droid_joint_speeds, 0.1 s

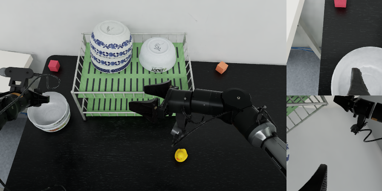R joints 19 83 -61 84 50 108, 296 -17 343, 24 94 -25, -78 34 53, 99. L joints 6 85 -48 -9 15 11, 392 341 194, 66 8 -74, -1 -99 -11, 41. Camera -12 -17 859, 52 0 -85, 1 -100 1

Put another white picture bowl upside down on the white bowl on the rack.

[0.00, 0.00, 0.00, 0.00, 0.00, 0.00, 0.00, 0.13, 0.12, 0.18, 0.01, -0.11, -0.59, 0.60]
